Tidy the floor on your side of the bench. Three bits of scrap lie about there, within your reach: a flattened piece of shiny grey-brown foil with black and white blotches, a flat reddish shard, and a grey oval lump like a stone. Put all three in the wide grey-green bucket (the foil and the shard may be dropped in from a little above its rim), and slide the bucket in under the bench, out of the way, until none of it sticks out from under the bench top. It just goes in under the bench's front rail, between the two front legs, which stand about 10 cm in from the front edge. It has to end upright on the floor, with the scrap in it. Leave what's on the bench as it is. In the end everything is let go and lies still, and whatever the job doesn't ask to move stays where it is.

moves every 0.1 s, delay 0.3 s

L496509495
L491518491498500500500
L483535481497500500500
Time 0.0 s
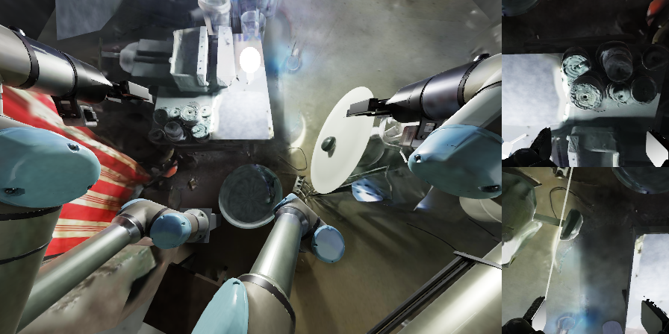C573 R581587318498588548400497502087 L417585329501587549400501502088

L478545476496500500500
L472557469495500500500
L470560467494500500500
L469563466494499500500
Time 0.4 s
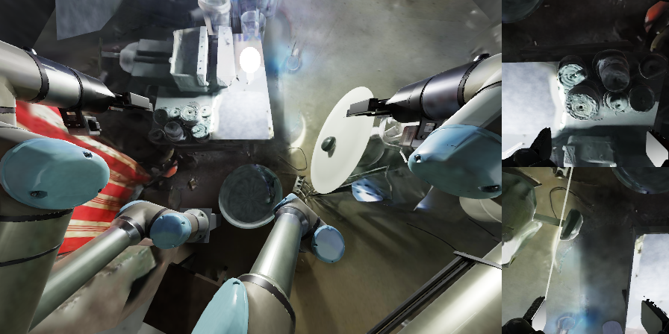C573 R581587318498588548400497502087 L413593325501588547400500502088

L469563466495499500500
L469563466495499500500
L469563465495500500500
L470563466494500500500
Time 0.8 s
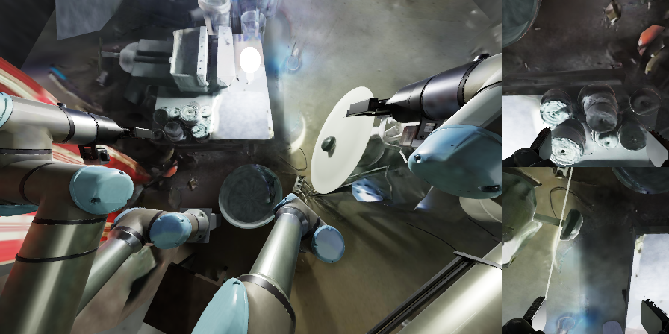C573 R581587318498588548400497502087 L402615313501591541400500501088

L469564466494500499500
L469564467495500499500
L469564466495500500500
L470565467495500500500
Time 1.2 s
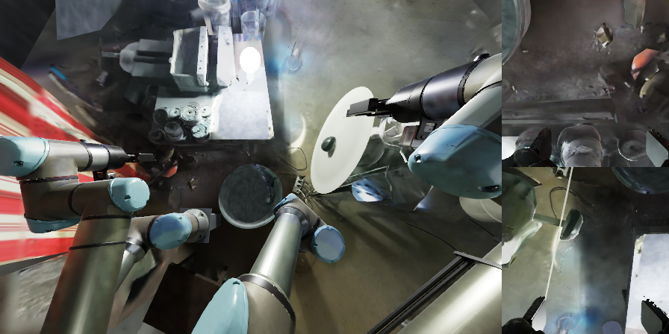C573 R581587318498588548400497502087 L390638301500594534400500501088

L470565468495500500500
L470567470495499500500
L470567471495499500500
L471569473495499500500
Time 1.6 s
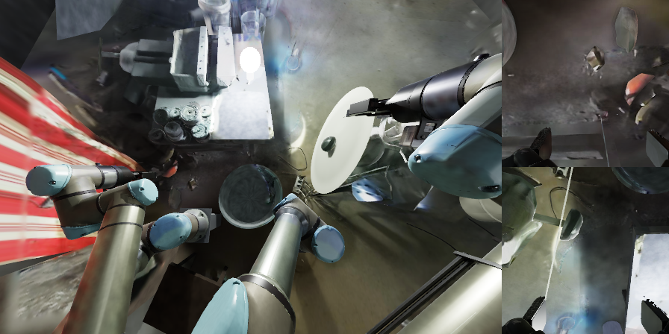C573 R581587318498588548400497502087 L379662289500596528400500501088

L471569474495500499500
L473570477494500500500
L473571479493500500500
L475572483493500500500
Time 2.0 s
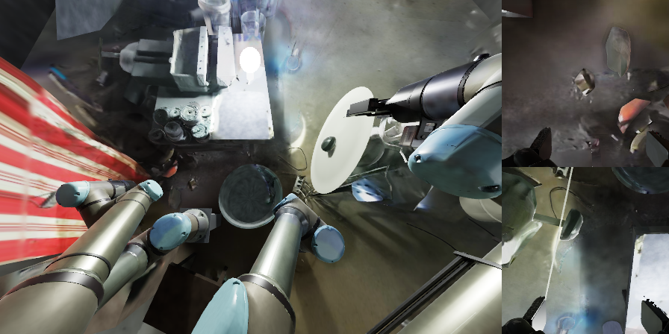C573 R581587318498588548400497502087 L367686279500597522400500499088

L475574486493500499500
L477575493493499500500
L479576498493499500500
L481576502493499500500
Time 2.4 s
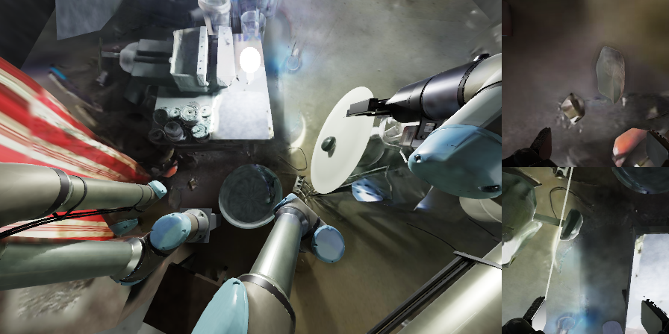C573 R581587318498588548400497502087 L358712272500599514400500499088

L481576504494500500500
L483577504494500500500
L485577504495500500500
L490572503496500500500
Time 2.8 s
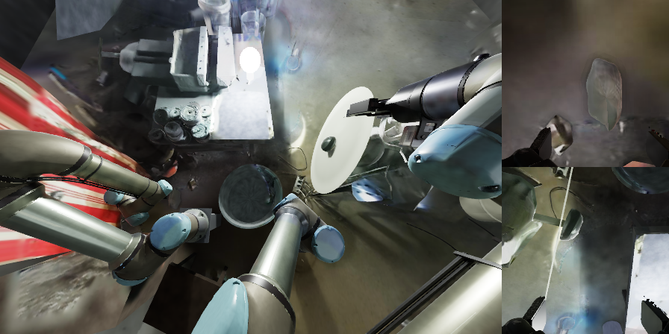C573 R581587318498588548400497502087 L350739271500600506400500498088

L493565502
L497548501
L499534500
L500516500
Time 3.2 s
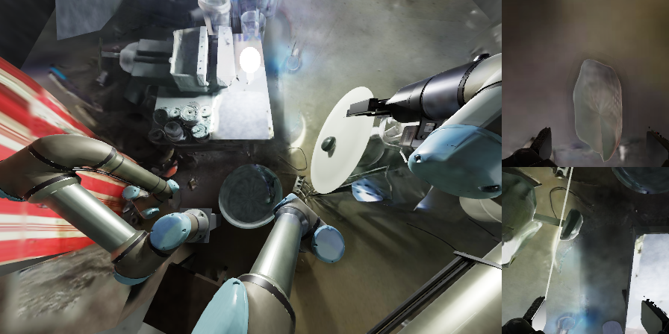C573 R581587318498588548400497502087 L345766273500600500400500498088

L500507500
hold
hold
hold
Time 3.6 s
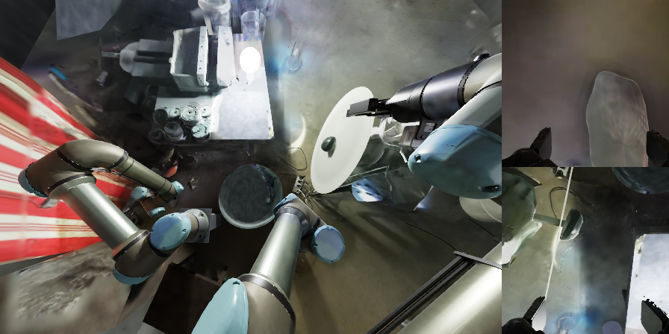C573 R581587318498588548400497502087 L345777273500600500400500498088

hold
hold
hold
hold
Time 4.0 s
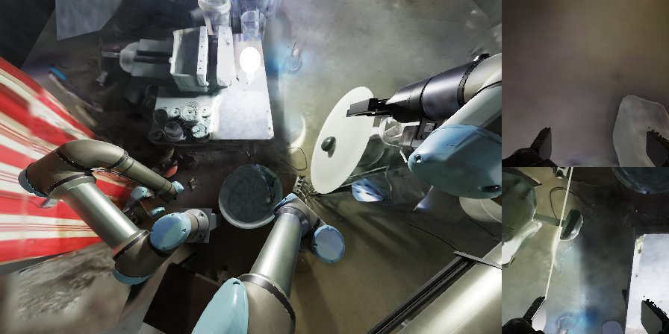C573 R581587318498588548400497502087 L345778273500600500400500498088

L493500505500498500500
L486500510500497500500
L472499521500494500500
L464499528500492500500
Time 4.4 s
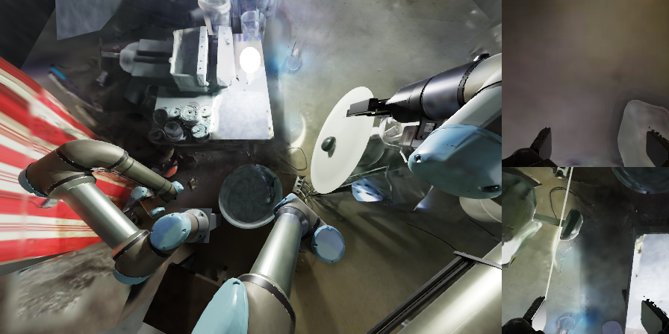C573 R581587318498588548400497502087 L344778273500600500400500498088

L459499532501491500500
L461500530501491500500
L470499523501494500500
L478499517500495500500
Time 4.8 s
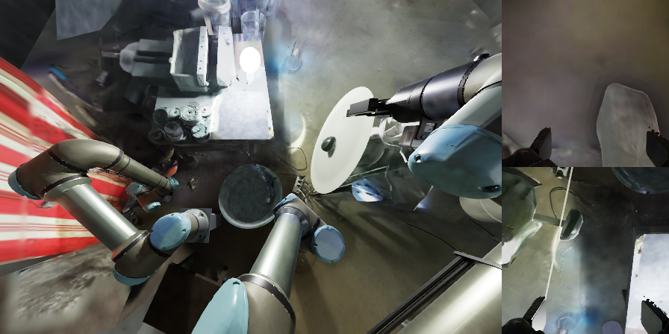C573 R581587318498588548400497502087 L335778281500600499400500491088

L490499508
L495499504
hold
hold
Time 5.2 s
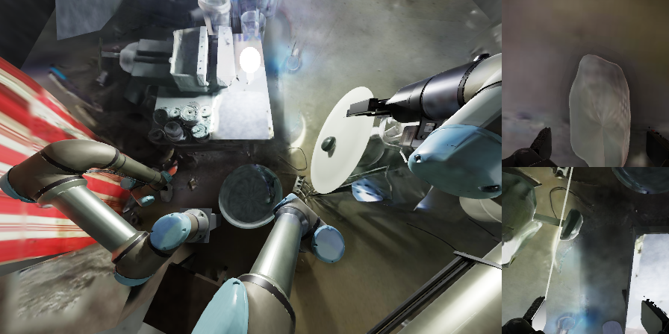C573 R581587318498588548400497502087 L325778288500600500401500483088

hold
hold
hold
L500510498
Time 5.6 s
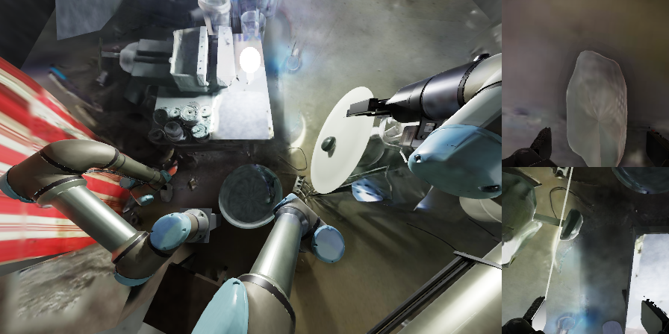C573 R581587318498588548400497502087 L324778289500600500402500483088

L500519497
L499529497500499500500
L500532497
L500532498
L501531499
L500526500
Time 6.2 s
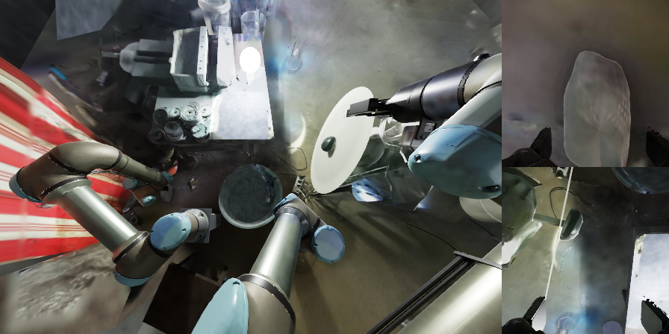C573 R581587318498588548400497502087 L324784288500600500402500482088

L500523500
L500513500
L501506500
L501501499500500500460
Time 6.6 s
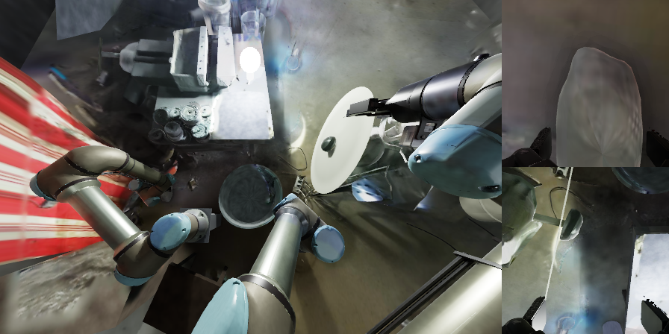C573 R581587318498588548400497502087 L324795288500600500402500482088

L501501500500500500460
L501501500500500500460
L501501500500500500462
L501501500500500500462
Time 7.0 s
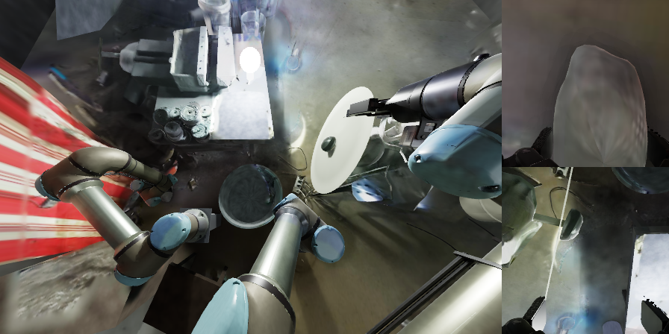C573 R581587318498588548400497502087 L324797288500600500402500482084

L501501500500500500462
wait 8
L501490500
L502480500
L511461506500503500490
L519451513500506500490
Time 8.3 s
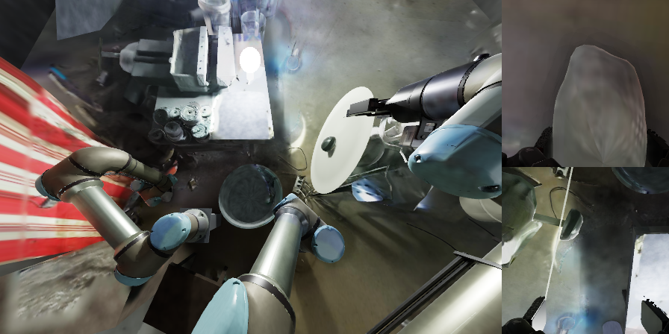C573 R581587318498588548400497502087 L324797288500600500402500481083

L536447523500511500490
L546451528500514500490
L555455532500516499490
L555455531500516499490
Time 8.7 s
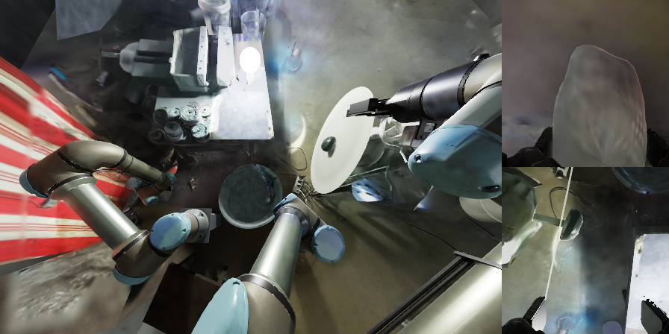C573 R581587318498588548400497502087 L329783290500600499401500486083

L556456529500516499490
L559456526500516500490
L561457522501516500490
L563458518501516500490
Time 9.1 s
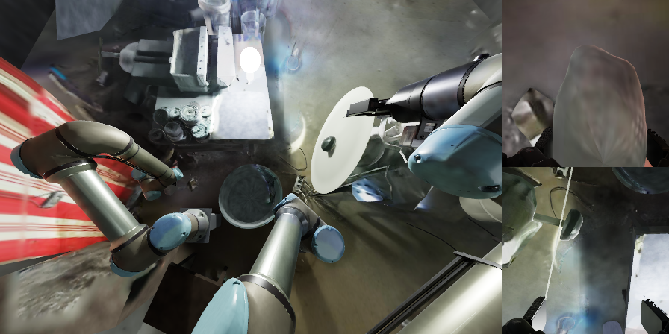C573 R581587318498588548400497502087 L349767300501600499400501505083

L564460513500517499490
L566461510500516499490
L567462507500516499490
L568463505500516500490
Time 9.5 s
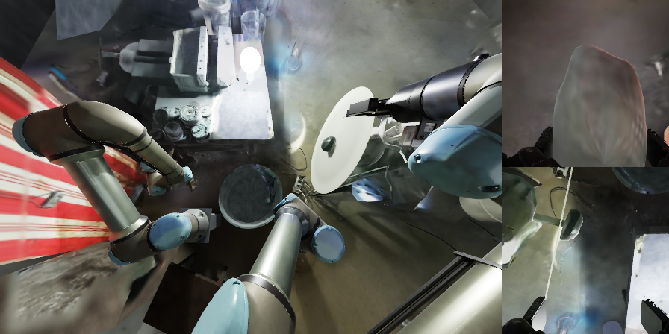C573 R581587318498588548400497502087 L371752307501600499403502526083

L569466504500517500490
L571468502500517499490
L572473499500516499490
L574477497500516499490
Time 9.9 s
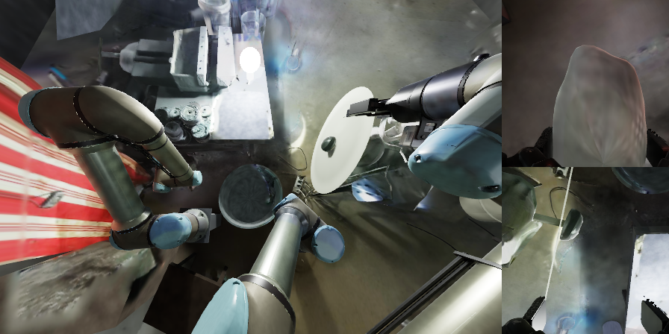C573 R581587318498588548400497502087 L395738309502600498411502545083

L575484492500516500490
L576487491500517499490
L576493488500517499490
L577497487500517499490
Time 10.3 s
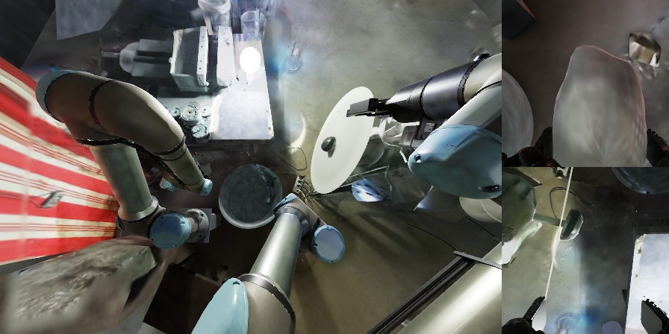C573 R581587318498588548400497502087 L422729308502600497422503562083

L576501483500516499490
L576502483499516499490
L576503483499516499490
L576503483500516500490
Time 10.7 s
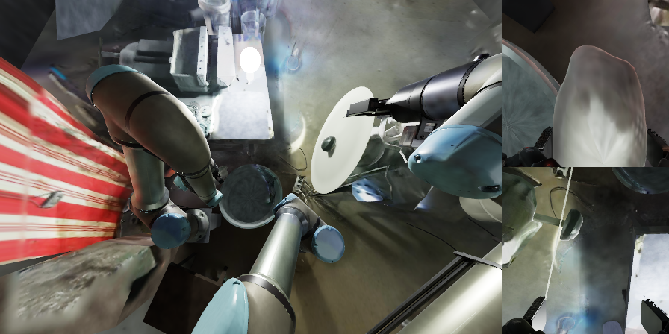C573 R581587318498588548400497502087 L449726303502600497437504578083

L570502485500514499490
L563502486500513499490
L546501491500510499490
L533501492500507500490
